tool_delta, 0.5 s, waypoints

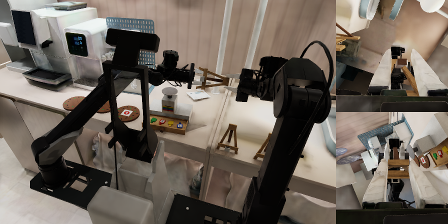R 231 375 709, -44 30 84, -11 92 -39, 31. L 172 402 785, 99 7 -13, 11 -91 39, 33. Camera 652, 0 59 81, 100 0 0

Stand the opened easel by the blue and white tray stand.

R503500499500501500490 L535503471503507507501
